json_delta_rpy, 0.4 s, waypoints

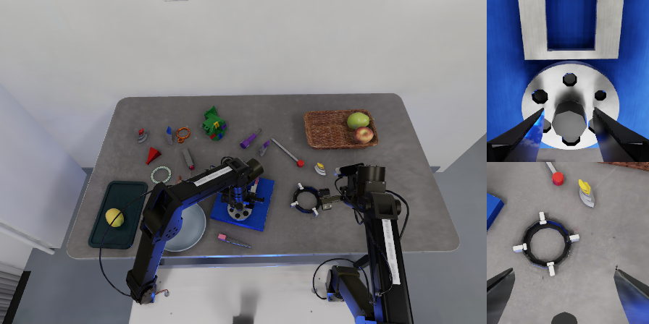R 247 -306 216, 56 9 -83, 17 -99 0, 84. L 281 1 56, 0 0 -100, -26 -97 0, 40. Camera -121 -34 986, 53 2 -85, -1 -100 -3

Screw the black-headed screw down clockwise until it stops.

{"right": {"position": {"x": 0.3, "y": 0.7, "z": 0.7}, "rotation": {"roll": 0.1, "pitch": 0.1, "yaw": 0.2}, "grip": 1.00}, "left": {"position": {"x": 0.2, "y": -1.0, "z": -0.4}, "rotation": {"roll": -0.3, "pitch": 1.0, "yaw": 54.5}, "grip": 0.49}}
